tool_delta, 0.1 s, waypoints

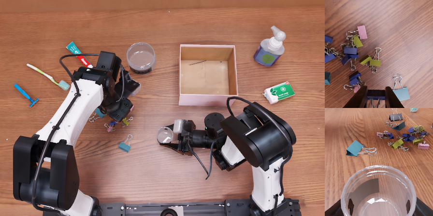R 5 878 210, -94 30 14, 15 1 99, 50. L -134 816 271, 15 99 0, 80 -12 -59, 18. Camera 908, -1 94 33, 100 1 0

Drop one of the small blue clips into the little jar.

R500500500500500500494 L511575511481502473494
